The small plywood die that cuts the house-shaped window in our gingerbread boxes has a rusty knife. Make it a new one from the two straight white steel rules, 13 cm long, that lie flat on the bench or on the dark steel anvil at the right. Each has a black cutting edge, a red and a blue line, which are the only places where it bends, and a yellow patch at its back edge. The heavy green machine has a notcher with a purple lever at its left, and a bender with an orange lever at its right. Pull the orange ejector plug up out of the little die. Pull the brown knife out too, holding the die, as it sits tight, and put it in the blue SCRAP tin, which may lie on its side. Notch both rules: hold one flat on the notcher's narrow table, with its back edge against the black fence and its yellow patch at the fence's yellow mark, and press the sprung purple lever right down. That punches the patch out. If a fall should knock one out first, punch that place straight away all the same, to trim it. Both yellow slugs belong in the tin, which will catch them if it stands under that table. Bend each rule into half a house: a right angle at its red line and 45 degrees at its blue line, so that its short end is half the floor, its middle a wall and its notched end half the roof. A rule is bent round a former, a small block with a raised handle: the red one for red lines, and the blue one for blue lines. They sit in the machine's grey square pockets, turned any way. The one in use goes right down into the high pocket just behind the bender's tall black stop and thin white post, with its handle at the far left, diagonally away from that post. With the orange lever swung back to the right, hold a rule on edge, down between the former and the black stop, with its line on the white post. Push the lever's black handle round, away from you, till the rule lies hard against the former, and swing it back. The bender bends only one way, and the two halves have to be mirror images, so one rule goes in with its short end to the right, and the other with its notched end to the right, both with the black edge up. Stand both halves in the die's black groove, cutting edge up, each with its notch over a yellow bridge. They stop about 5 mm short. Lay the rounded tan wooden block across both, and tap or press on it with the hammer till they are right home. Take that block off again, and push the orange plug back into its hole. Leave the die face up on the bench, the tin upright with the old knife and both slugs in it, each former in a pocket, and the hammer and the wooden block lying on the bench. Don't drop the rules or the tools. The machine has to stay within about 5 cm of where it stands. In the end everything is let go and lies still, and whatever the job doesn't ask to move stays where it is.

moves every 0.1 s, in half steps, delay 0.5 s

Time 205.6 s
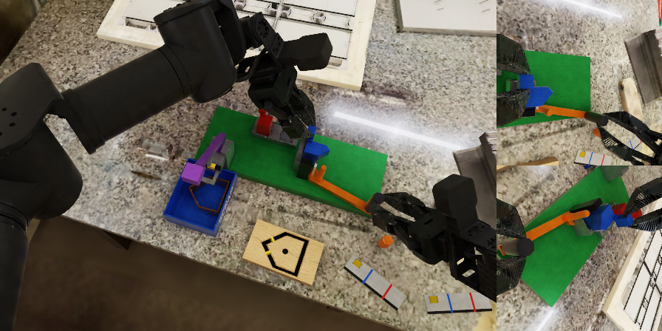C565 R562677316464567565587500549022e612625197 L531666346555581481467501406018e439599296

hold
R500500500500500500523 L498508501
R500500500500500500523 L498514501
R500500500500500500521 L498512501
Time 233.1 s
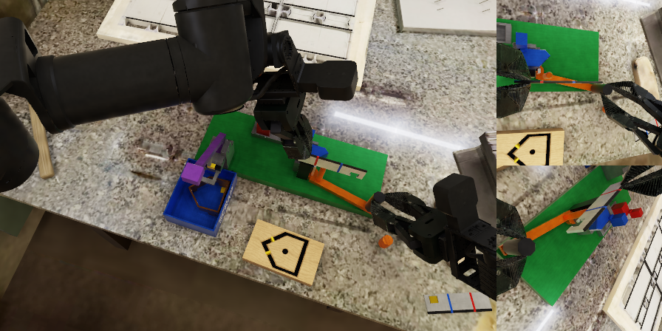C565 R563678316464567565587499549022e611626197 L531661332539591486468499405004e436584297

L501514497
L505500496
L505500496
L503500497
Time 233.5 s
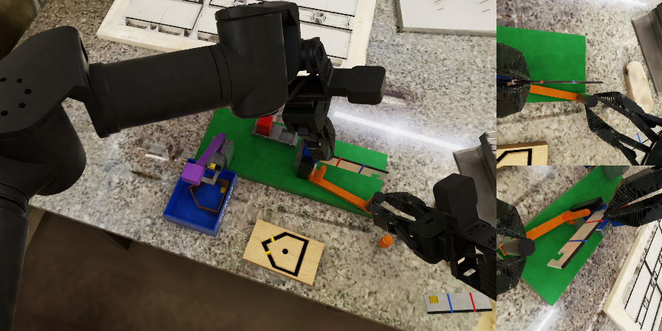C565 R563678316464567565587499549022e611626197 L538666333540591486467499406004e445587298

L503500497
L503500497
L503500497
L503500497
L503500497
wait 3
L498500501
L496500501
L491500505
L487498506502498499497
L489498506
L493500504
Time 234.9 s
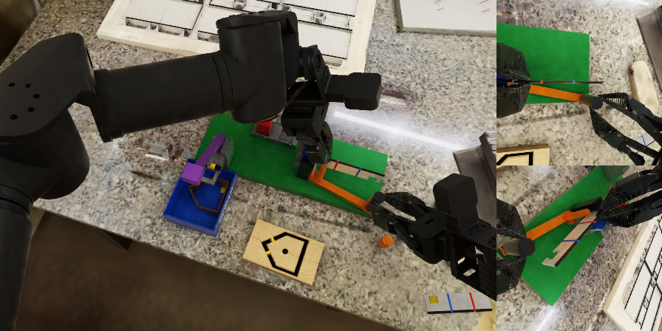C565 R563678316464567565587499549022e611626197 L538669333540591485467499406004e445589297

L496498506
L495498510
L493498511
L492500509
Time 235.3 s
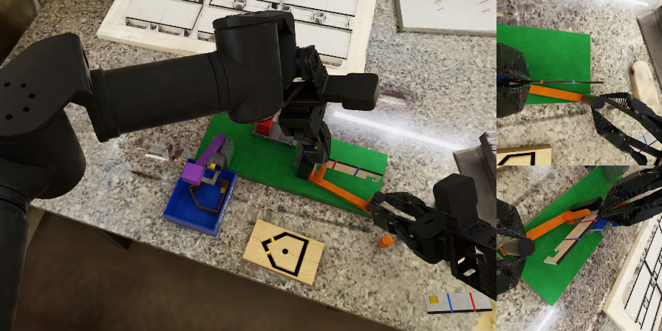C565 R563678316464567565587499549022e611626197 L537669333540591486467500406004e444589297

L489502506
L485502507
L474504511
L464504514
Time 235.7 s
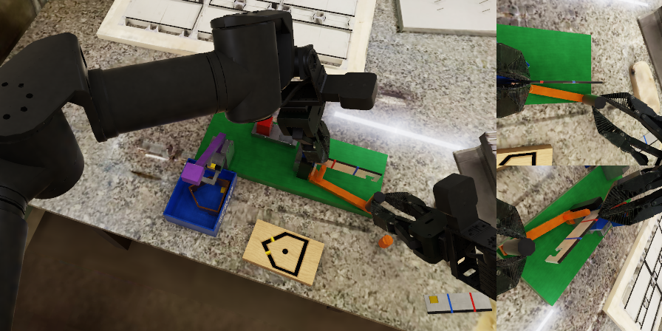C565 R563678316464567565587499549022e611626197 L537669334540591486467500406004e443589297

L459504516
L461502515
L461502515
L460502513
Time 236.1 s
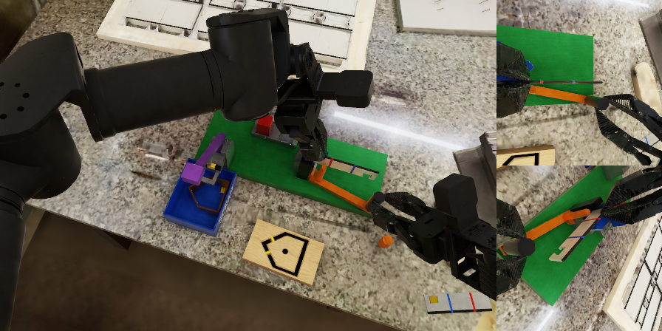C565 R563678316464567565587499549022e611626197 L535669335540591486467500406004e442589297

L460502513
L462502512
L468506512e477512495
L471510509e482516495
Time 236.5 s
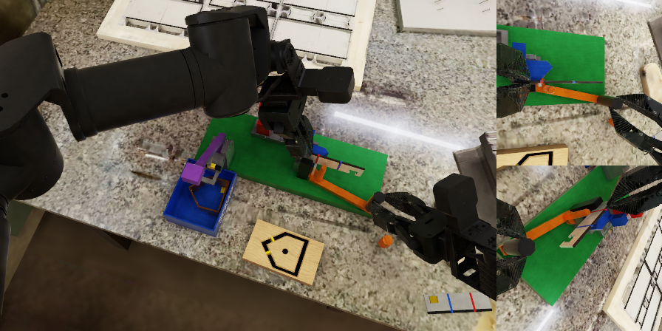C565 R563678316464567565587499549022e611626197 L528669337540591486467500405004e437589297

L487506504
L494502502
hold
hold
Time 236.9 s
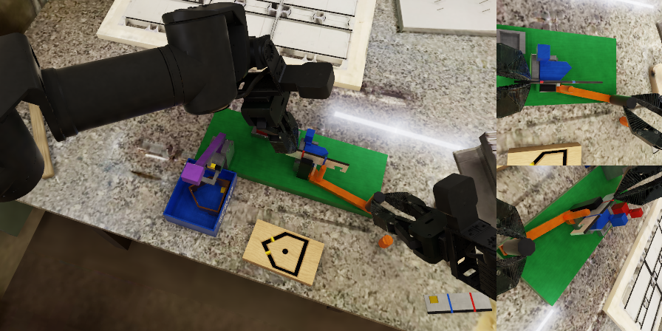C565 R563678316464567565587499549022e611626197 L521670339540591486467500406004e432589297

hold
hold
hold
hold
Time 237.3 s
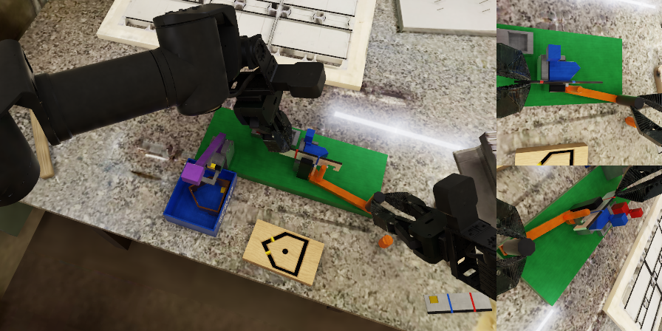C565 R563678316464567565587499549022e611626198 L519671340540591486467500405004e431590296

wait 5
R511500526
R523500551
R524500572
R520500580
R509500585
R501500586
R489500583
R482500580
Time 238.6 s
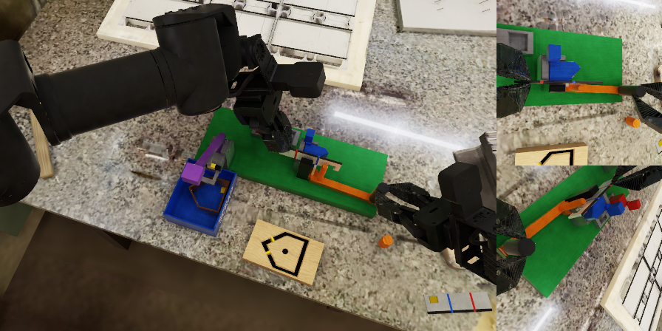C565 R566678322464567565587499549022e610626202 L519671340540591486468500405004e431590296

R479500559
R483500539
R485500526
R488500521
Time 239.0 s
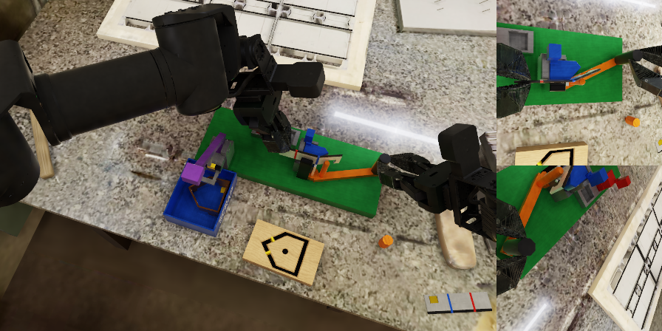C565 R569677339464567565587499549022e606626216 L519671340540591486468500405004e430590296

R487500519
R487500519
R491500511
R492500509
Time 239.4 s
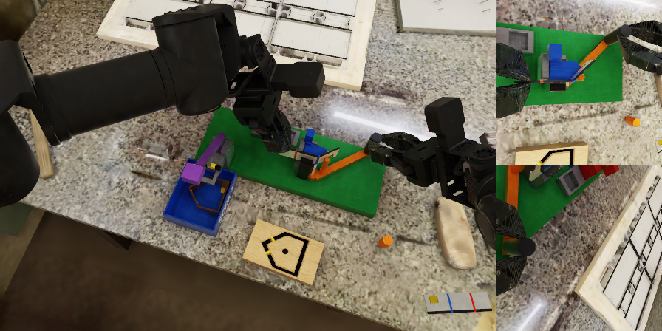C565 R566677349464567565587500549022e601625226 L519671340540591486468500405004e430590296

R500500500
R500500500
R506500492
R504500492
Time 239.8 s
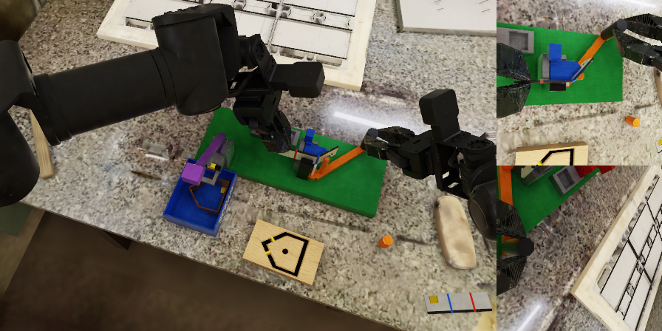C565 R565678352464568564587500549022e599624230 L519671340540591486468500405004e430590296

R503500495e503500497
hold
hold
R511500469
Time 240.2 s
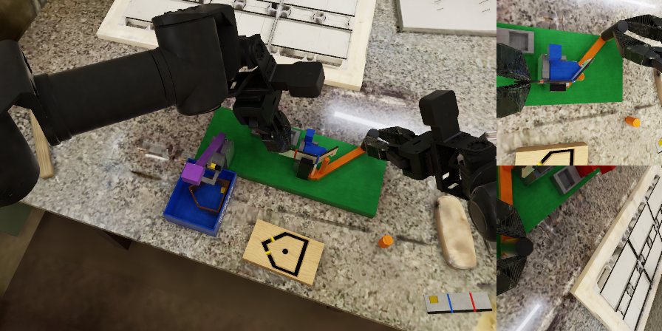C565 R565678352464567565587500549022e599625229 L519671340540591486468500405004e430590296

R521500441
R518500408
R512500389
R491500383
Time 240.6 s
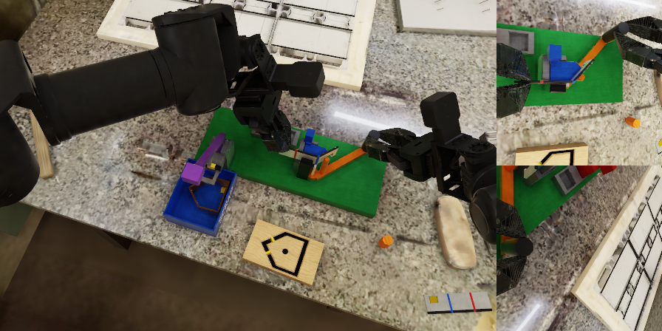C565 R565678351464567565587499549022e600625227 L519671340540591486468500405004e430590296

R477500385
R467500406 L500478500
R465500425 L500458500
R481498462 L500436500
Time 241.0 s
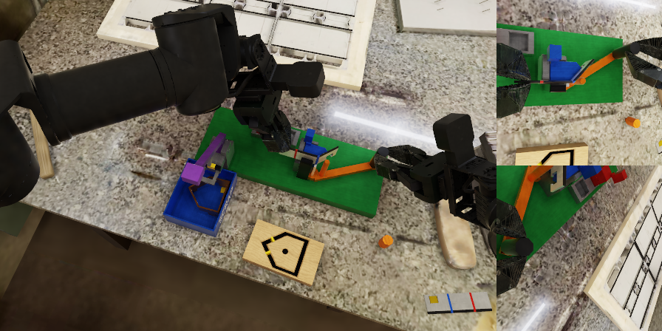C565 R568678338464567565587499549022e605626217 L519671340540591486468500405004e430590296

R496498489 L500428500
R506498500500500500523 L503440491
R506498500500500500523 L503454478499504498497
R507498502500502500521 L501476458499508498497
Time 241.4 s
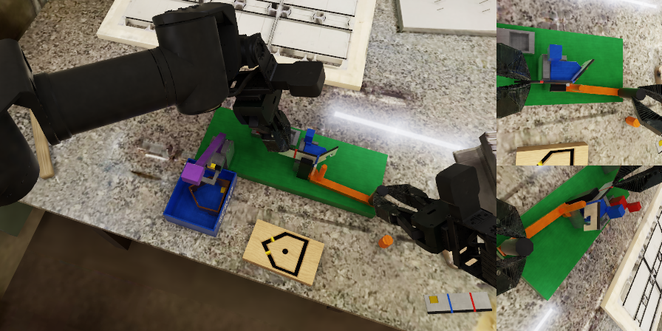C565 R563678318464567565587500549022e610626200 L519669340539591486468500405004e430589296

R507500502500502500509 L500488448499508498497
R513480489 L501518439497510499497e475522494
R519460475 L503538438497512499497e479534492
R533460472499498498500 L499578433497516499497
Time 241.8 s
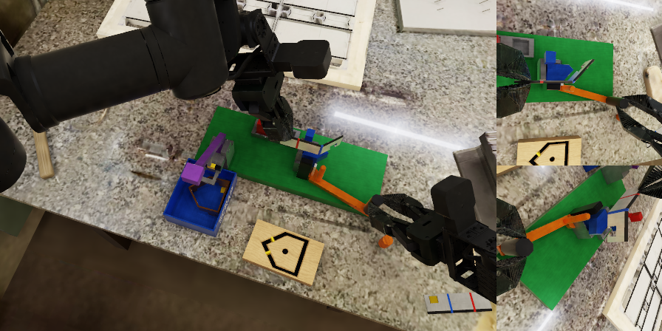C565 R561677315463567564587500550035e611626196 L519658338539591486467500406004e428585296

R535476472499496496500 L500600435497518499497
R534492476499482496500 L495606439496518501497
R529500478499468496500 L495598445496516501497
R539510477498464494507 L498578463496510501497e503548491
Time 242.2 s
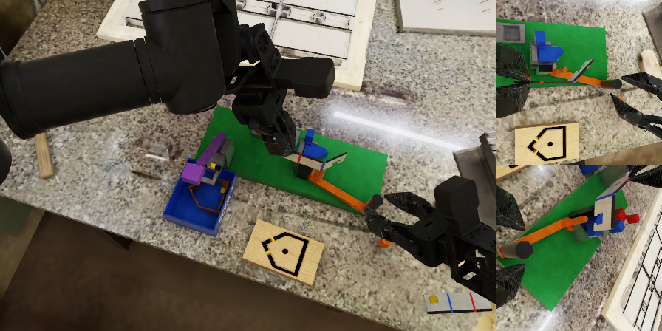C565 R561674313462567564587501550044e612625195 L519659330539591485462501408004e425586295

R539510477498464494507 L499568477e505546490
R543514476498464494507 L502544487
R543514478499464496500 L504528492
R547516476499464496500 L503520497
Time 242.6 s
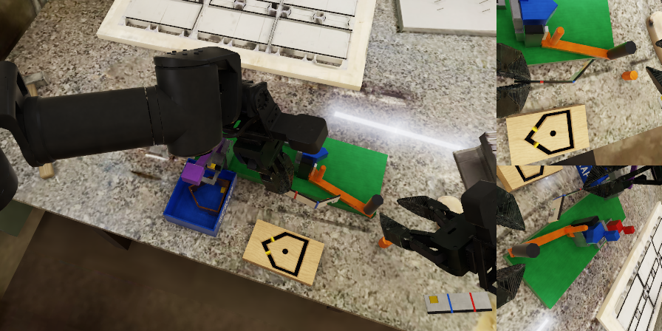C565 R565669308455566560581501559044e616619191 L519677319537591480452501413004e423594294

R546516474499464496500 L501518497
R561520461499466496508 L501510496
R572526451499466496508 L501502496
R582532442499470496509 L501502496
